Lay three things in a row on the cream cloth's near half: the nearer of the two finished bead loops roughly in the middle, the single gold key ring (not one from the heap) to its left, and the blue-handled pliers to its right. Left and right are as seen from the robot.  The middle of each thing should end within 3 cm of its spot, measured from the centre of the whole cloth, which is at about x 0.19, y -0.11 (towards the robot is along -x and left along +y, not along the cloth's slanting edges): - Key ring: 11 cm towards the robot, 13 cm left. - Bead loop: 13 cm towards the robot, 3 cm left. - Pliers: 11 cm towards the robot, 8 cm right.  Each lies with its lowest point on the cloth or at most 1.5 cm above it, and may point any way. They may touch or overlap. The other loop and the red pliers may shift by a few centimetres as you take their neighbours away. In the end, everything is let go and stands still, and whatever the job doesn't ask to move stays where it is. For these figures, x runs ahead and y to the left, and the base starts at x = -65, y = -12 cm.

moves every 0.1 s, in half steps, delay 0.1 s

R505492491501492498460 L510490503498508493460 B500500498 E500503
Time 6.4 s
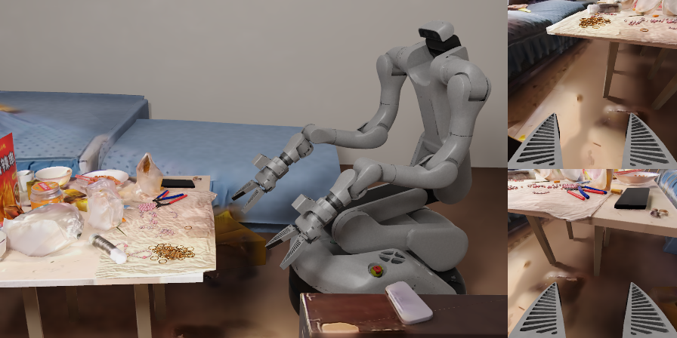C521 R482727748428565475466499594119e624667786 L514725642427565478469499595119e657666674 E500530

R509486484503486499460 L517484506498516487460
R515470473503476497460 L528466505495526477460
R520464464504468495464 L539456504493532470461
R517456466506464496474 L541450496491534470472
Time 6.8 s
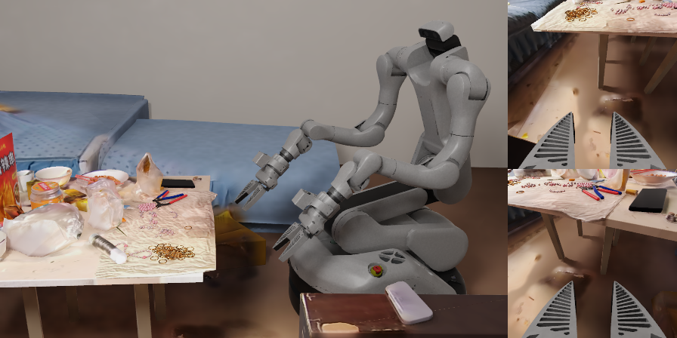C521 R486724743434567466454499589055e621667790 L519722645433574487484503599054e655662665 E500530

R519456466506464496495 L545448489489534469494
R507470485505482497500 L526466479490518480500
R509468480506482496500 L542460474486524470500e459320342
R525458455507470492500 L559450473485534462500e440278348
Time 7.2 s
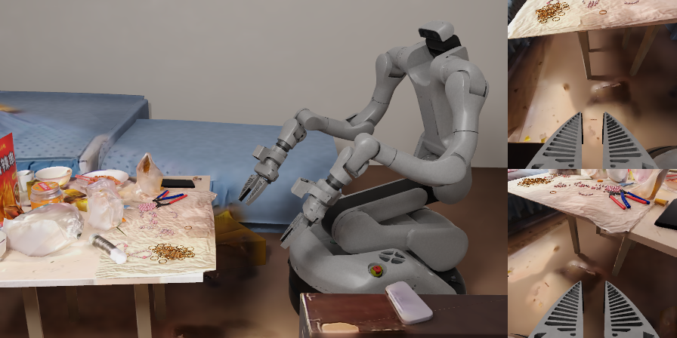C521 R490718737445571456437499577037e612665799 L523716651441581498504506600035e649647643 E500530

R524440453511470491500 L572436460483538455500e425246367
R522434452514474490500 L575422438481538454500e419234400
R524430453514482488500 L562404419481534460500e424248444
R505452472511494493500 L527414431488518479500e454324473
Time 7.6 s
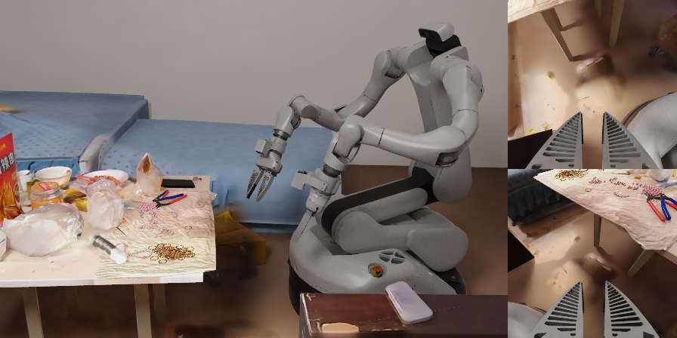C521 R498709725461578451422500563037e597658802 L535713655465593505533508594035e637616627 E500530

R511452478518496489500e376392546 L513412454489520482500e454352498
R521436467525498483500e358362511 L511416480490530478500
R524418457532504479500e350338470 L511416499493534477500
R521410462534508479500e362334447 L512432508494530479500
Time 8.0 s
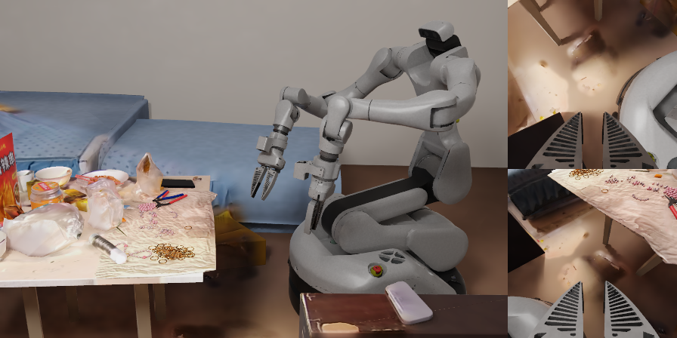C521 R503704716469583454419502559037e582647805 L545703649486599503552505585035e626588627 E500530

R519406468536512480500e382338424 L502440507495526484500e457408543
R507408479532514485500e404354425 L498458508497518491500e467428538
R499414483527512488500e426372430 L486458504497514497500
R489426490521510494500e448398452 L494474506499510497500
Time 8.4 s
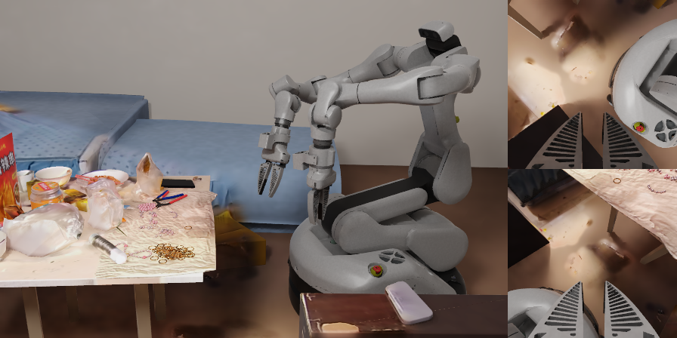C521 R510698710478592467421503561037e569630798 L549695650499600502565499576035e618573633 E500530

R476442490510508501500e468430475 L495484503499506497500
R480468491 L497494501
R490488499 L496496501e495488509
L496498501e498490506
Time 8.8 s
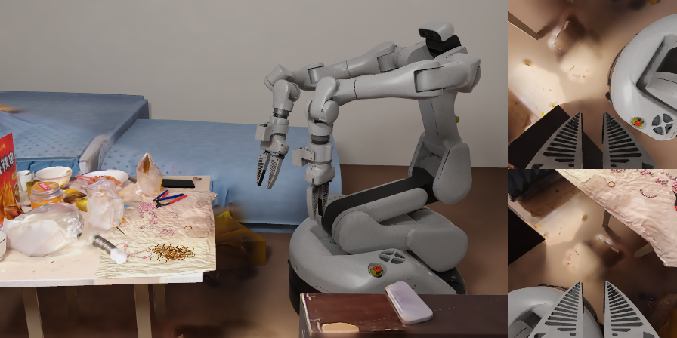C521 R508690708478594474423500564037e563618793 L549693651501600501568498573035e617569636 E500530

L492494499
L496496501
hold
hold
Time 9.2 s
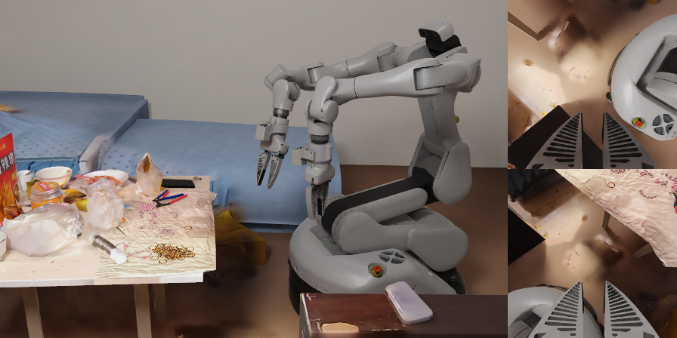C521 R508690708478594474423500564037e562618793 L549693651501600501568499573035e616568636 E500530

B505500497
B510501495
B515501493
B519502492
B521502491
B522502491
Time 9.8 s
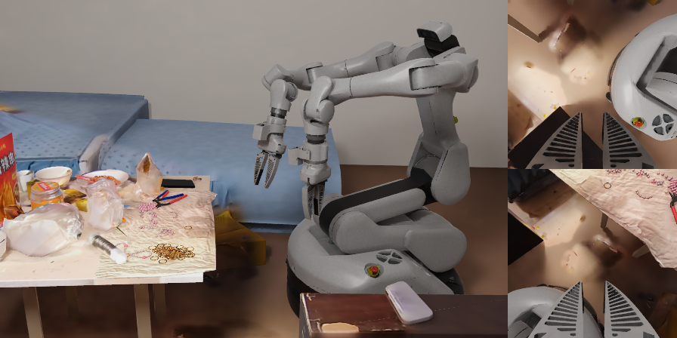C521 R505690709478594474424500565037e561618793 L545692651501600501569499572035e613568636 E500530

B522503491
B522503491
B522503492
B522503492
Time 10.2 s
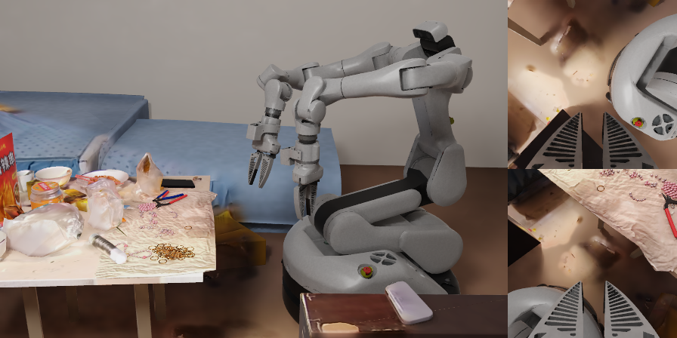C521 R500690709477594475425500567037e557618792 L539692650501600501570499571035e606568634 E500530

B522503491
B522503491
B522503491
B522503491
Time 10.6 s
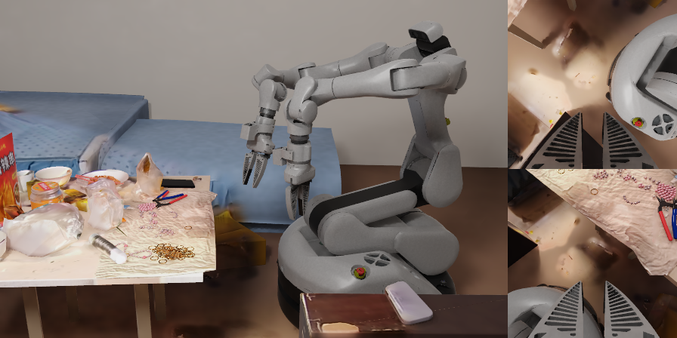C521 R494690710477594475427500568037e553618791 L533692650501600501572499570035e600568632 E500530

B521503492
B521503491
B521503491
B522503491
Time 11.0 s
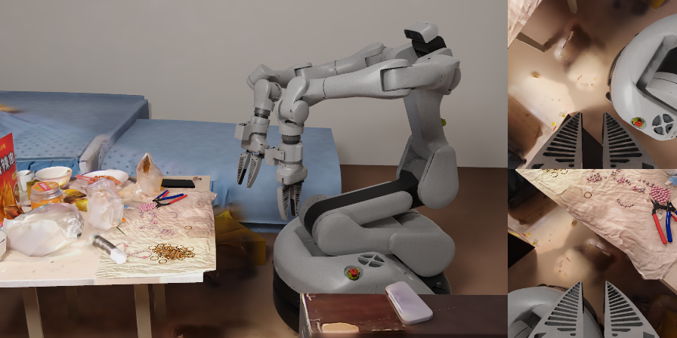C521 R489690710476594475428500569037e550618791 L526692650501600501573499568035e593568631 E500530

B522503492
B522503492
B522503491
B522503491
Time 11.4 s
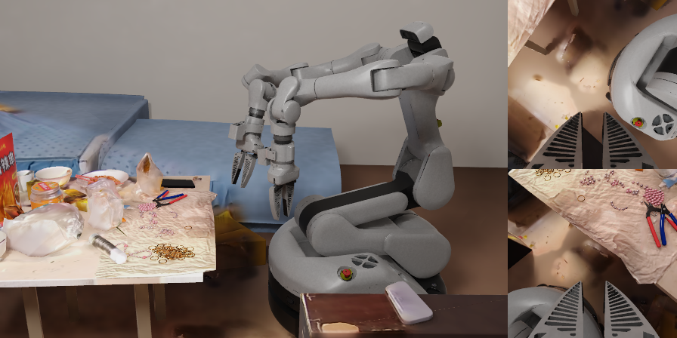C521 R484690711476594476429500570037e546618790 L520692650501600501574499567035e586568629 E500530

B522503491
B522503491
B522503492
B522503491
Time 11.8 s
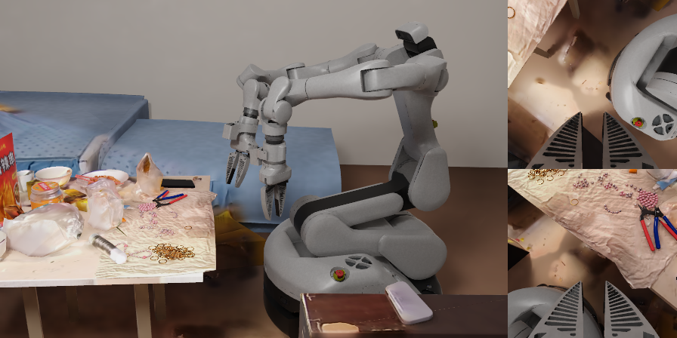C521 R479690711476594476430500572037e543618789 L514692649501600501575499566035e580568628 E500530

B521503491
B521503491
B521503491
B522503492
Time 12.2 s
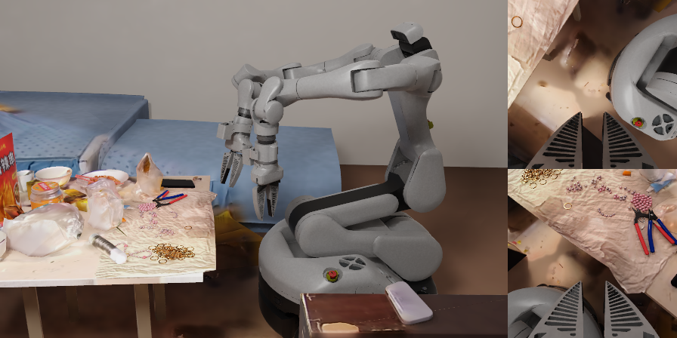C521 R474690712475594477432500573037e539618789 L508692649501600501577499564035e573568627 E500530

B522503491
B522503491
B522502491
B522502492
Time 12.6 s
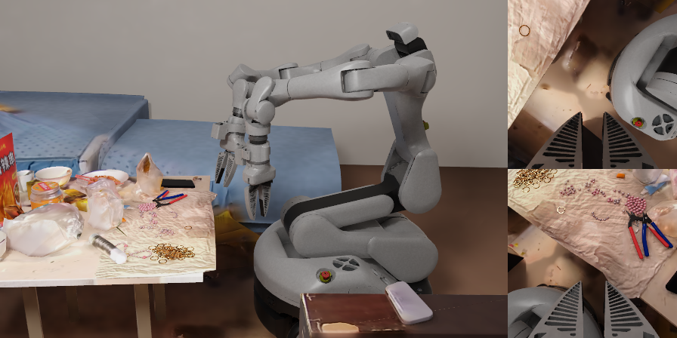C521 R469690712475594477433500574037e535618788 L502692649501600501578499563035e567568626 E500530

B522502492
B522502491
B522501491
B522501491
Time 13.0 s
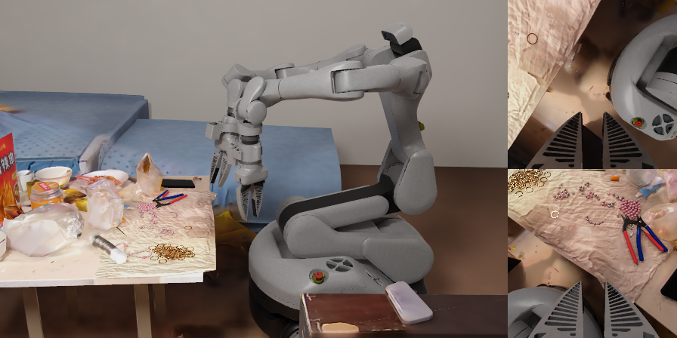C521 R464690713474594478434500575037e532618787 L495692649501600501579499562035e560568624 E500530

B522501491
B522501491
B522501491
B522501491
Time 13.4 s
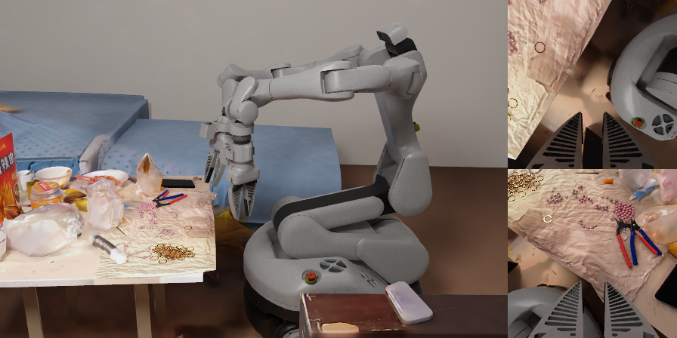C521 R459690714474594478436500577037e528618787 L489692649501600501580499560035e553568623 E500530

B522500492
B522500492
B522500491
B522500491
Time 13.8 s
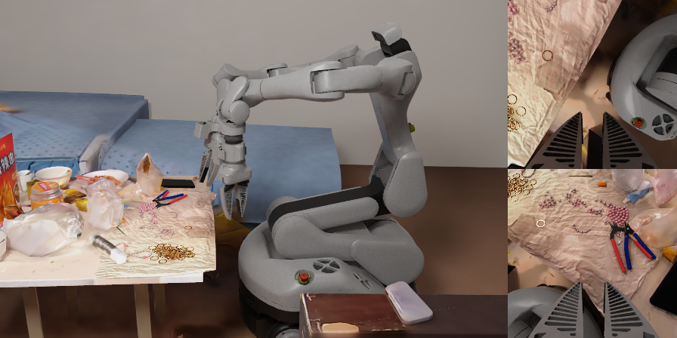C521 R454690715473594479437500578037e524618787 L483692650501600501581499559035e547568623 E500530

B522501491
B522501491
B522501492
B522501491
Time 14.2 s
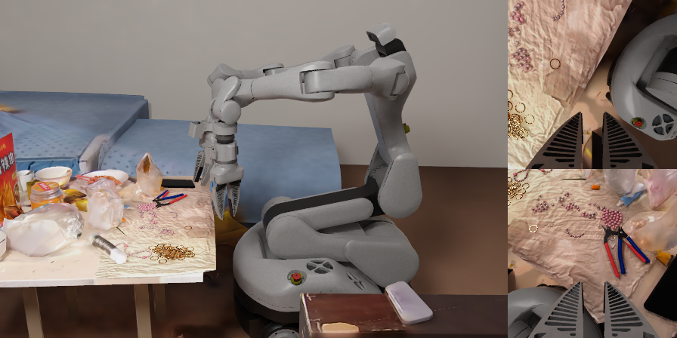C521 R449690716473594479439500579037e521618787 L477692651501600501582499557035e540568622 E500530

B522500491
B522500491
B522500491
B522501492
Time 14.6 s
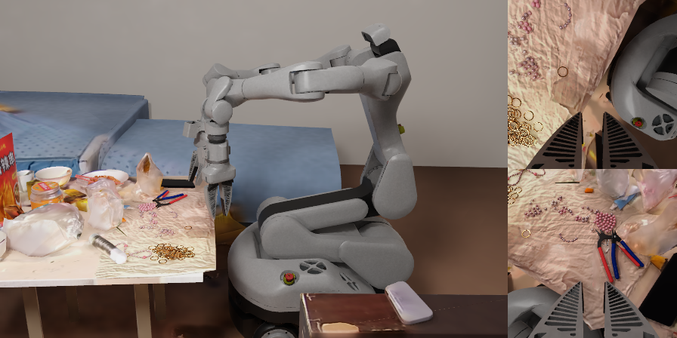C521 R444690717473594480440500580037e517618786 L471692651501600501583499556035e533568622 E500530

B522501492
B522501491
B523501491
B523501491
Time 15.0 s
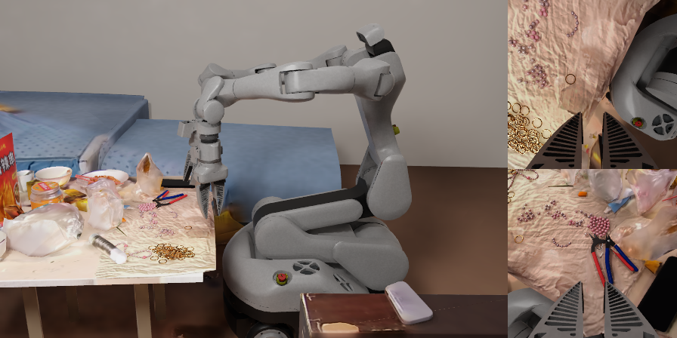C521 R439690718472594480442500581037e513618786 L465692652501600501584499554035e527568621 E500530

B523501491
B522500492
B522500492
B522500491
